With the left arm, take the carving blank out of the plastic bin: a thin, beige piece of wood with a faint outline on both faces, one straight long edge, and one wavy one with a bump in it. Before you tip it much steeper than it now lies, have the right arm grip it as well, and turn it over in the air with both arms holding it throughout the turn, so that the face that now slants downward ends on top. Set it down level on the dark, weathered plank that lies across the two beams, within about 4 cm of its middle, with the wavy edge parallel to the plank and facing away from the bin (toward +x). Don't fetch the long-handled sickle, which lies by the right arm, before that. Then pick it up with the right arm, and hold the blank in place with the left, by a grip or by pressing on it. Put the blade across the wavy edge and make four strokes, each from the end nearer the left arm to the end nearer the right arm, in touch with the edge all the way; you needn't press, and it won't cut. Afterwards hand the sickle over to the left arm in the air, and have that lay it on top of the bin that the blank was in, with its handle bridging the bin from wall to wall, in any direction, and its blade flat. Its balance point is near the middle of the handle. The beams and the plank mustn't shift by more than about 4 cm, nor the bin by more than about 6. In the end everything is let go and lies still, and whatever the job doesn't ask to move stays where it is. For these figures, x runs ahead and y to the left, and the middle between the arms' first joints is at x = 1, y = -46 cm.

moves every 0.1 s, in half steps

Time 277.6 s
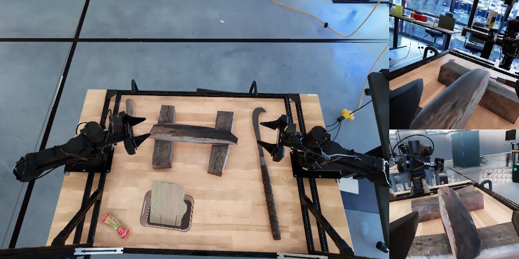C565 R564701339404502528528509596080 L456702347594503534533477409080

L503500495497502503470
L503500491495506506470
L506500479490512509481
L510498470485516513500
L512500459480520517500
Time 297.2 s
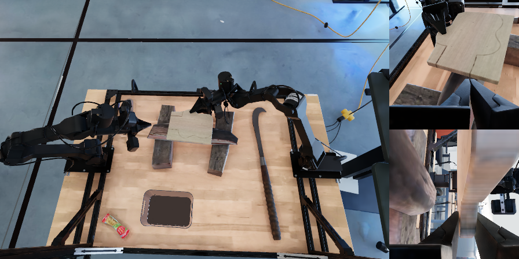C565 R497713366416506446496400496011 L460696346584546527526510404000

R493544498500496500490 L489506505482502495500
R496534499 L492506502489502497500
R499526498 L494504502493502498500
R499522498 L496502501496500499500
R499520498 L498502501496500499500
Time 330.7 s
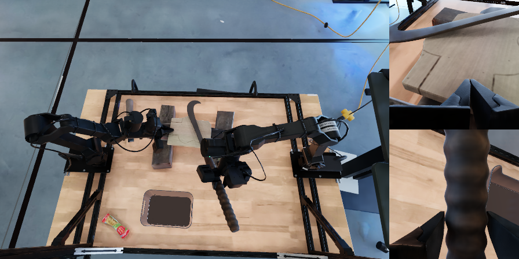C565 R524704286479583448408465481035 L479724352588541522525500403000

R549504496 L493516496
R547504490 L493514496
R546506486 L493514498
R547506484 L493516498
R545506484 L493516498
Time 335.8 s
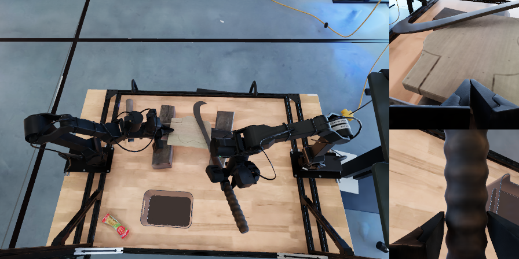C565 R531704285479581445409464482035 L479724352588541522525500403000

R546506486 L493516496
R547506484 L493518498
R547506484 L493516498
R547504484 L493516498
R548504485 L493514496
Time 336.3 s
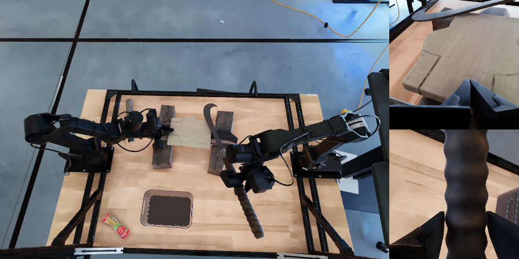C565 R543705281479581445409463482035 L479724352588541522525500403000

R544492487 L493514496
R539484490 L493516498
R526454496 L493518498
R516432499 L493516498
R508438500 L493514496
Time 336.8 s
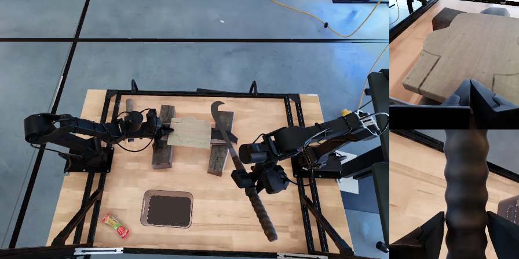C565 R550695279479581445409463482035 L479724352588541522525500403000

R506458500 L493516496
R502482499 L493516498
R500494500 L493518498
L493516498
L493516496
L493514496
L493514498
L493516498
L493518498
L493516498
L495508497
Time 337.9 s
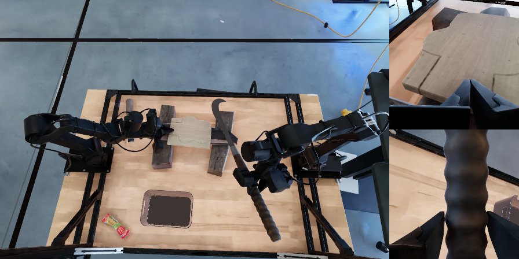C565 R551692279479581445409463482035 L479724352588541522525500403000

L495502497
R494498502499502504490 L495488497
R489498503499504509490 L494476500
R478498509499506517490 L496460493496500499500
R468496512501508523490 L498450488492500494500
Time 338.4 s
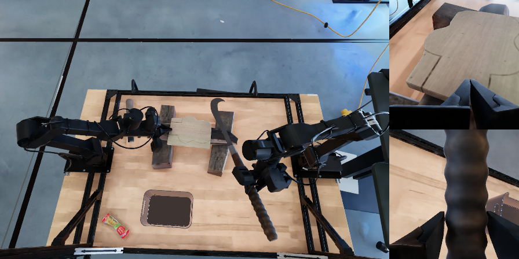C565 R547692280471578445411456484035 L478720351586546521525498403000

R458494513501510531490 L508450479486498488500
R450494515503512537490 L514458471479498486500
R447494518501514537490 L522466462471500482500
R449496518501514537490 L528468460466500479500
R449496518501514537490 L527470458464498478540
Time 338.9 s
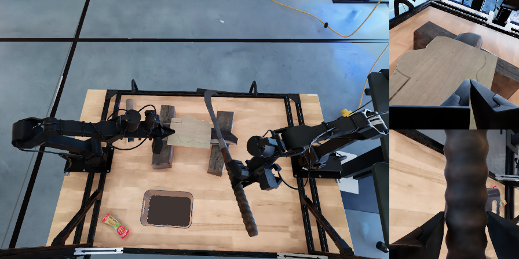C565 R535692284443566451427432492035 L483710343592536514525473407004

R448494516503514537490 L528470460464498478540
R451492517503514537490 L523474459466498479540
R451492517501512537490 L519472461466498479534
R451494519501512537490 L517472461464500479521
R453492518500514535490 L516472464463500480510
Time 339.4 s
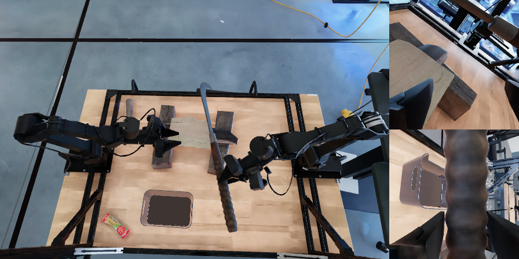C565 R523691288421545458451413498035 L488702334597522507518442420063

R455490518502514535490 L511474461463500480500
R455490518503514537490 L509476462463500482500
R457490517503512537490 L508476464463500482500
R460488519503514537490 L508476464463500482500
R460488520501514537490 L506480465464500484500
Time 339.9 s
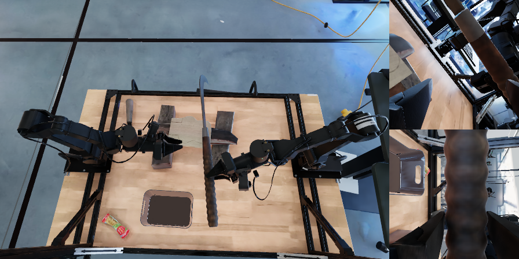C565 R512690292407519469480402500035 L491696324600507504508418443064

R462488520501514537490 L504482465464500484500
R462490520500514535490 L502484464462500484500
R464490519502512535490 L502486464460502485500
R468496518502512533490 L500490466462502486500
R475498514502510529490 L499492469465502488500
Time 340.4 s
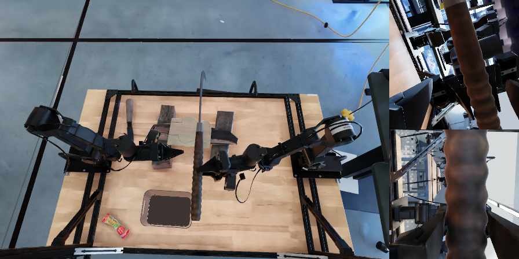C565 R502689296403491479509400499035 L492692316600494503496404472064

R485494507501506516490 L500496479477500492500
R491494505501504510490 L499498484479500494500
R493496504500504506490 L499500482480502496500
R495498504500504506490 L498500480480502496500
R497496503500502506490 L500502485486500496500
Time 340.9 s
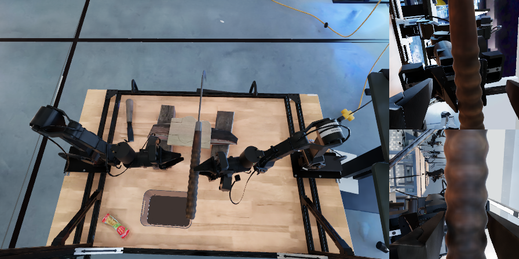C565 R500689297403484482516401498035 L492691311599490505490401490064

R496496501 L501502489489500497500
R499496502 L499500490489502497500
L499502490489500497500
R500496500 L499500490491500497500
L499500490491502497500
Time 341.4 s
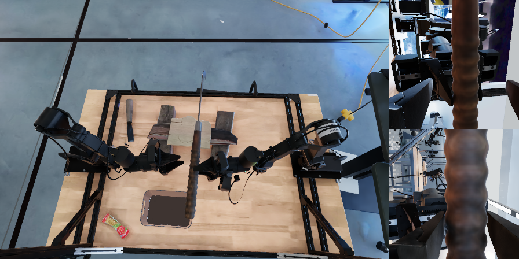C565 R500689298403483482518402498035 L491691308599487506487401499064

L500500494493502498500
hold
hold
hold
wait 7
L509498503
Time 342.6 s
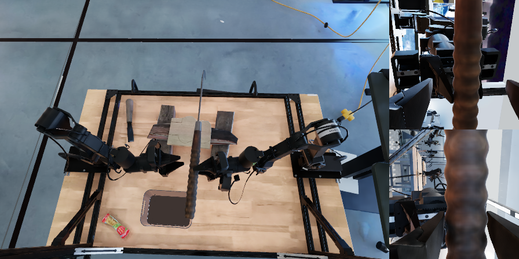C565 R500689298403483482518402498035 L492691308599487505487401501064

L520496504499500498500
L535494506500500494494
L540492507500500494494
L528492504
L524494503
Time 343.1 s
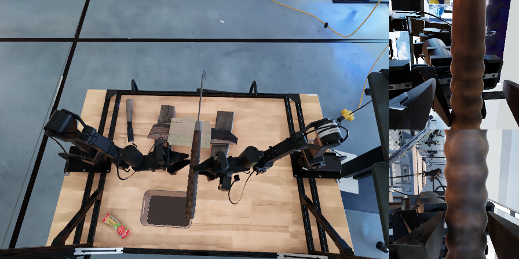C565 R500689298403483482518402498035 L499690309599484506484401501058

L523496499
L521494500
L516496499
L511500501
L507498502
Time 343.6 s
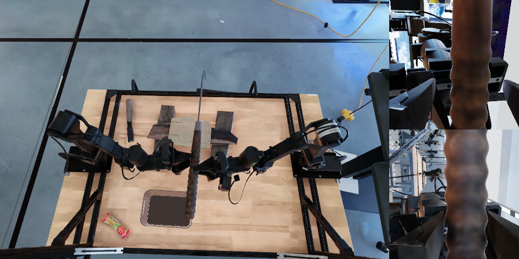C565 R500689298403483482518402498035 L503689309599484506484401501058

L508496500
L510498499
L510498499
L511498501
L506498500
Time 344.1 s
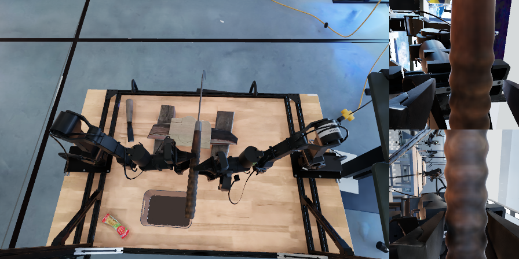C565 R500689298403483482518402498035 L505689309599484506484401501058

hold
hold
L500500500499500498460
L500500500499500498460
L500500500500500500460
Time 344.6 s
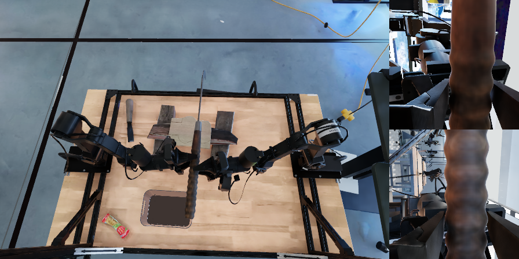C565 R500689298403483482518402498035 L506689310598484506483401502034

L500500500500500500467
L501500502500500500466
L500500500500500500466
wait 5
R500500500500500500526
R501500502500500500526
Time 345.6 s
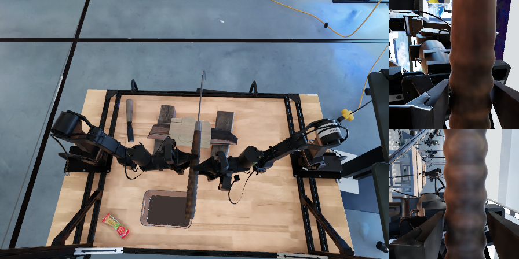C565 R500688298403482482519402498046 L506689310599484506484401501034

R501498502500500500523
R500506500499500498505
R499506498 L500494500
R500506500 L500494500
hold
R502504499
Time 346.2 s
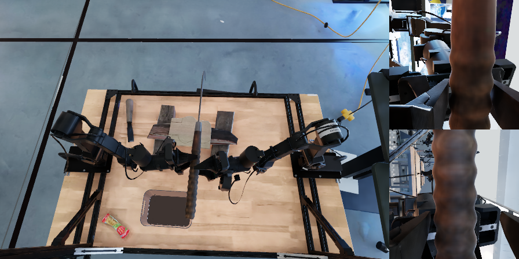C565 R500688298403482482519402498060 L506690309599485506485401501034

R504502501
R518506503
R531506507
R553504509501500496500
R566498511500500492500
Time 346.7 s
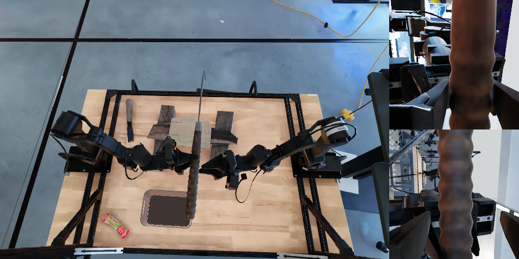C565 R508689299403484482517401498060 L506690309599485506485401501034

R546498507500500494500
R544488506499500490500 L499504496503504503490
R557474508498500486500 L500506492506506505490
R559476509499500484500 L499508490506506506490
R554468505499500484500 L498512486509506510490
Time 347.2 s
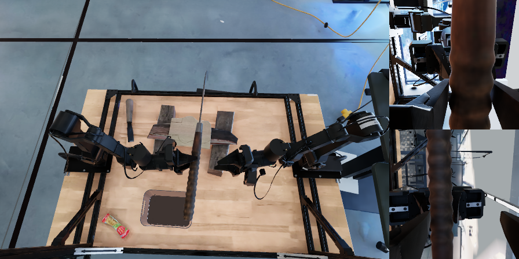C565 R521684301402494482506400498060 L506690308599488502488401499034

R554458505499500484500 L499512482512508511490
R556452506499500482500 L500514479514510510490
R535470504498500488500 L500508485509508508490
R532466503498500488500 L499508482511510509490
R543454504498500486500 L500514479514512512490
